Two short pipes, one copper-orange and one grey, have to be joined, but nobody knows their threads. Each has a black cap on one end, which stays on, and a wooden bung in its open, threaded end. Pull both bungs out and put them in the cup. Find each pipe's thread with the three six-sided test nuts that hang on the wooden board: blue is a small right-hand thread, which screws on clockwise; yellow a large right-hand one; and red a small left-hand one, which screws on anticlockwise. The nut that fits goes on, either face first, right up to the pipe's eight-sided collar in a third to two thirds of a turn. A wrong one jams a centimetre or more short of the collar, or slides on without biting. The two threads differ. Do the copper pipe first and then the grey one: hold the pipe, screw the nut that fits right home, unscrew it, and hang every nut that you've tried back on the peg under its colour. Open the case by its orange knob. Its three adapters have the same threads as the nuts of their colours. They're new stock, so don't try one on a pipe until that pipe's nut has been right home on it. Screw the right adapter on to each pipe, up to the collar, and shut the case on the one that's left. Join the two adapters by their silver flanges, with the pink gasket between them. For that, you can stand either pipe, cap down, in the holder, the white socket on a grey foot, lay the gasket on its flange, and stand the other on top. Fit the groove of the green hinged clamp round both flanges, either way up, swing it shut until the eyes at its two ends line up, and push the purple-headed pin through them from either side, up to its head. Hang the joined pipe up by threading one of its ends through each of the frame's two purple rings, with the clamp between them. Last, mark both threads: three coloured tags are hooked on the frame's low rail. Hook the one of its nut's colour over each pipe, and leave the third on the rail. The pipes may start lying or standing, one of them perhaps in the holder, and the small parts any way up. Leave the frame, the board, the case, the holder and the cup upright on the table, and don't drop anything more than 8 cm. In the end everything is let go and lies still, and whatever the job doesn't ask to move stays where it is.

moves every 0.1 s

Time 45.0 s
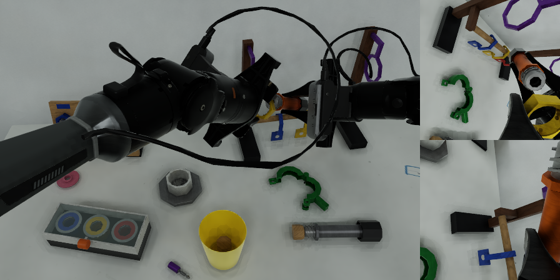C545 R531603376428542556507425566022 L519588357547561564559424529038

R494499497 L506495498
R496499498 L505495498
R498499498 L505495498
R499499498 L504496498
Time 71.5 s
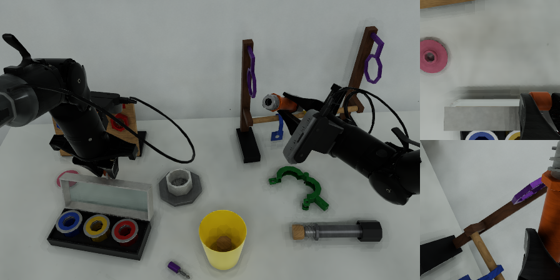C545 R530601377442500581548419535022 L450623353503599513598500481020

L498497498499500500516
L499497498
L499498499
hold
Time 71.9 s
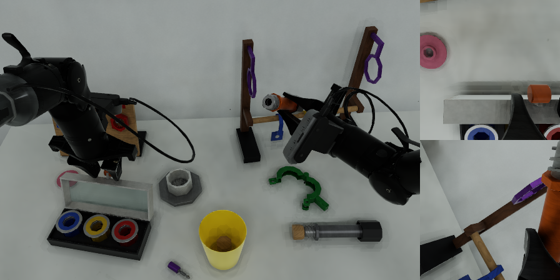C545 R530601377442500581548419535022 L450623352503599511598500481035

hold
L499490499500499500500
L498481497
L497483488499483498507
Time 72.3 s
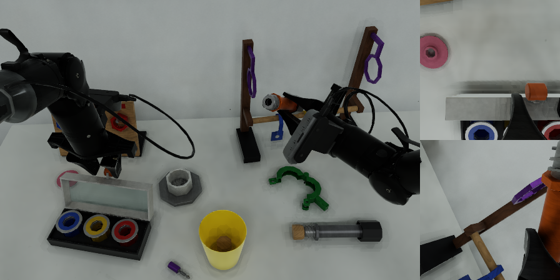C545 R530601377442500581548419535022 L450621352503599511598499482037

L495489479497467496507
L494497473496455494512
L493503470495451494509
L492505470496450495512
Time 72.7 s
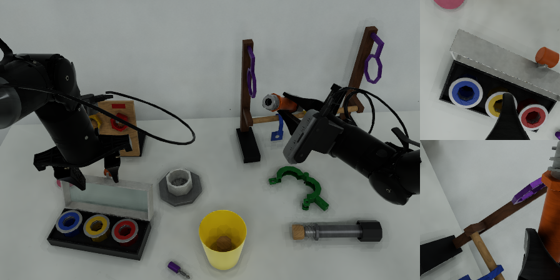C545 R530601377442500581548419535022 L449619343503600508596495529052

L492505473497449495509
L493506477499450496508
L494508479499450496500
L494510483500454496500
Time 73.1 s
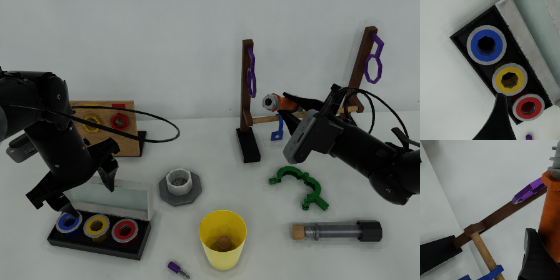C545 R530601377442500581548419535022 L448620335502600506566494575061

L496511487500458497500
L497511492501465497500
L497511494501470498500
L498510497501477498500
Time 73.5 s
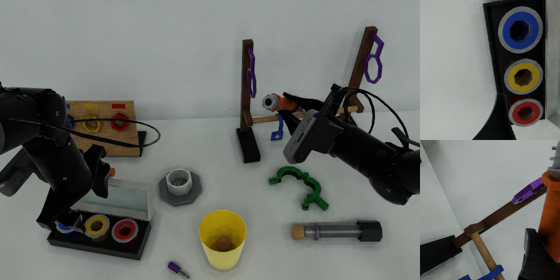C545 R530601377441500581548419535022 L447624332502600506532494595061

L498508498501482499500
L499505499501489499500
L499504498500494500500
L499503498
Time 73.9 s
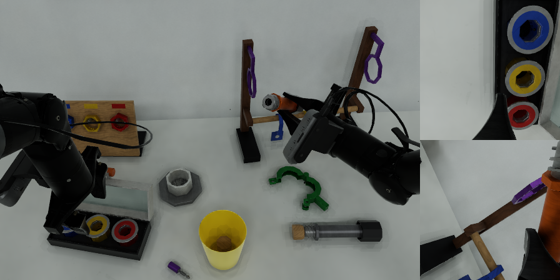C545 R530601377441500581548419535022 L447625332502600507520493598061

L499503498
L498503498
L498503498
L499503499
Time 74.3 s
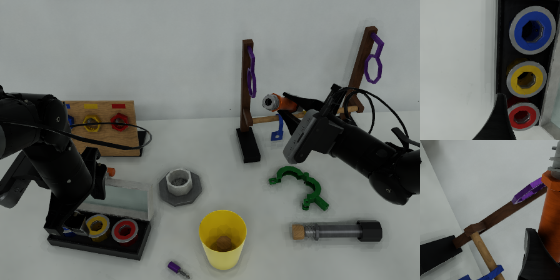C545 R530601377441500581548419535022 L447625332501600507519493598061

L499502499
hold
hold
hold
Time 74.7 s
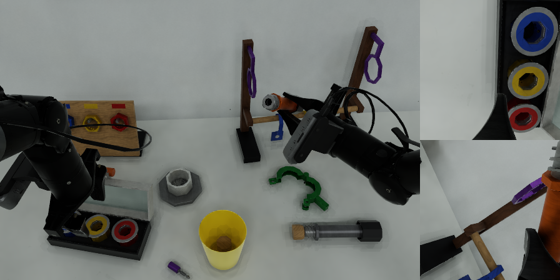C545 R530601377441500581548419535022 L447625332501600507519493598061

hold
L499509501499500500500
L498519502497500500500
L498525502495500501500
L498528501494500501500
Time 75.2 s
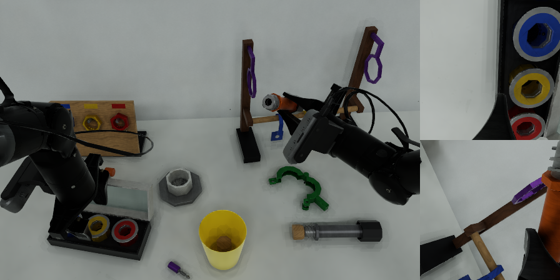C545 R530601377441500581548419535022 L446629332501600505519495598061

L498523501495500501500
L498517502
L499510502
L499505501
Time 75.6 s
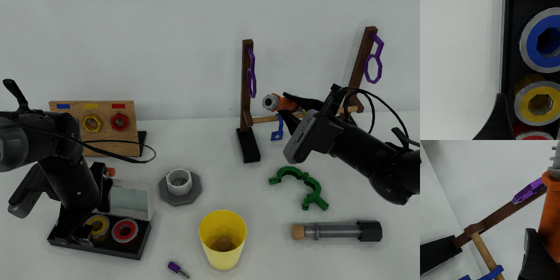C545 R530601377441500581548419535022 L446635332500600501519499598061

L499503500
L499503500
L499503500
L499502500499500500493
L499502500499500500493
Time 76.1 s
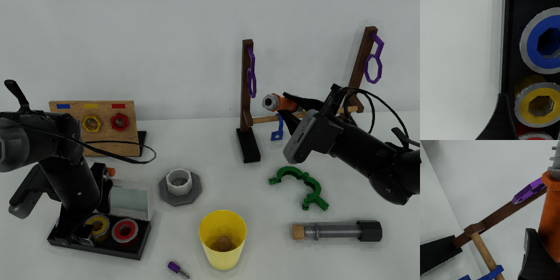C545 R530601377441500581548419535022 L446636332500600501519499598058

hold
hold
hold
hold
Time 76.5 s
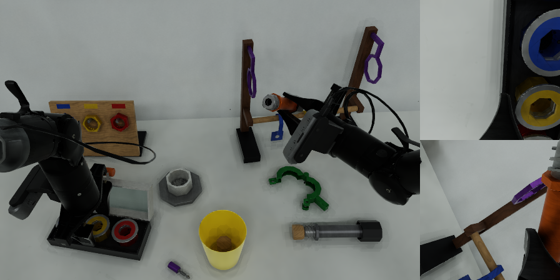C545 R530601377441500581548419535022 L446636332500600500519500598055

L500499501500500500460
L501499501500500500460
L501499501501501500460
L500499501501501500460
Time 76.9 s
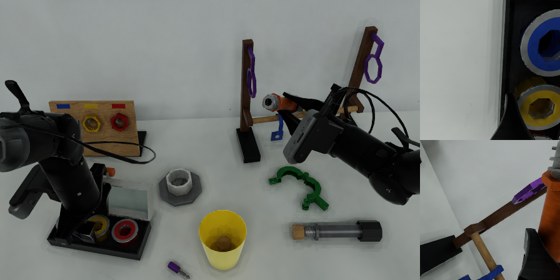C545 R530601377441500581548419535022 L446636332500600500519500598045

L500500501500500500460
L500500500
L500493499501500499490
L500487500
L500481499503500499490
L500476498503500499490
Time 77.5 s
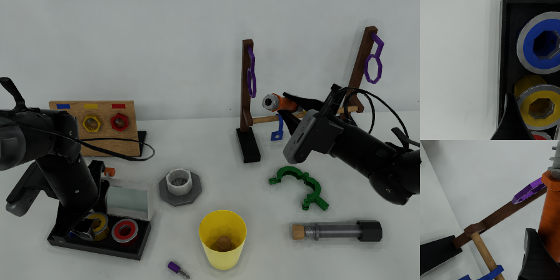C545 R530601377441500581548419535022 L446633333500600502519498598045

L503470498505500499490
L505467497507500498490
L526462503511498494490
L546459509515497490490
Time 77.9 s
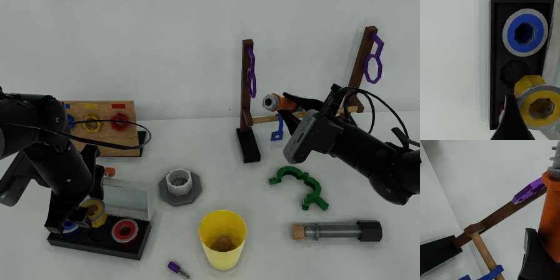C545 R530601377441500581548419535022 L449624334503599511519489598045

L562458513517495486490
L568456517518495483490
L568455521519494481490
L568455522519495480490
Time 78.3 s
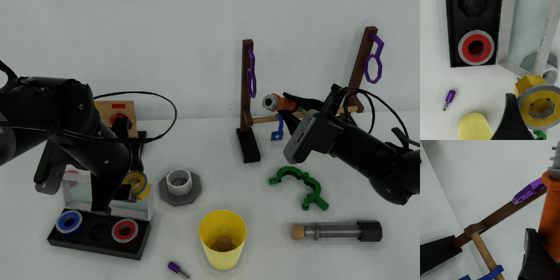C545 R530601377441500581548419535022 L469612339517594529511469594045

L568455522518495479490
L567454522517495478490
L566453520516495476490
L565453519516495476490
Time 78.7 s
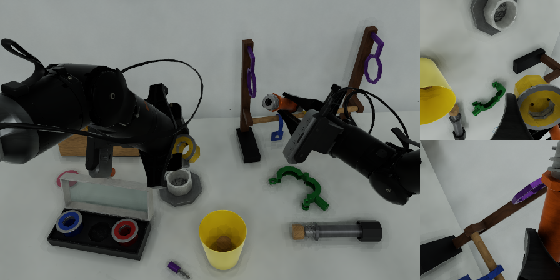C545 R530601377441500581548419535022 L490599347534581547497451587045

L559457516513495477490
L553460514511496479490
L544467510509497482490
L538471508508498484490
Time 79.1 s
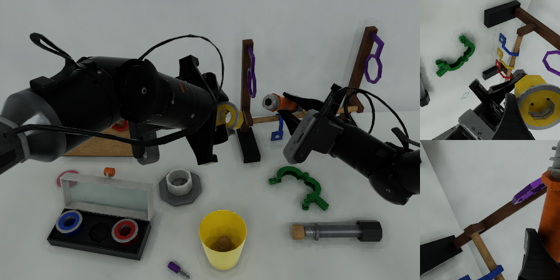C545 R530601377441500581548419535022 L505588352546567558483443580045

L530476505506498486490
L525479504505498488490
L517485503503499492490
L511489501502499495490
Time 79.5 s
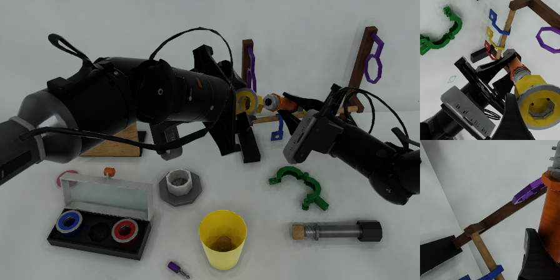C545 R530601377441500581548419535022 L512584353551560562476441577045

L506492500501500497490
L505494500
L505494500
L505494500
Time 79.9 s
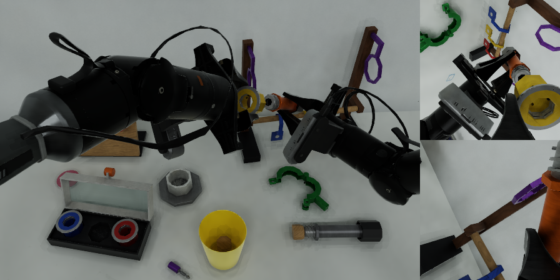C545 R530601377441500581548419535022 L512583353552559562475441577045

L504495500
L503497500
L502498500
hold
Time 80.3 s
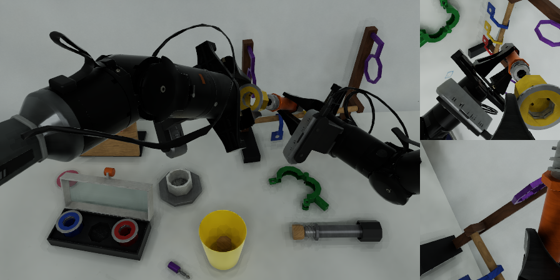C545 R530601377441500581548419535022 L513582353553558562475441577045

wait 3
L504505505500499499490
L508509510
L511512512499499498490
L511513512
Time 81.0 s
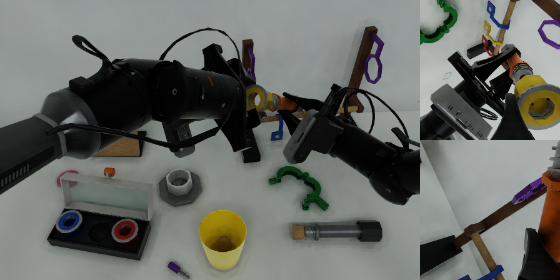C545 R530601377441500581548419535022 L516585356553558562474442577045

L508510510499499498490
L506506507
L503502504
L502500502
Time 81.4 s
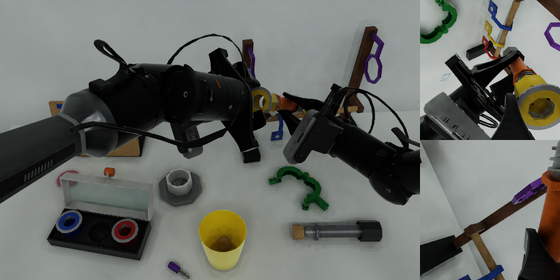C545 R530601377441500581548419535022 L517588359553558562472443577045

hold
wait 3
L501501501
L503503503
L504504504
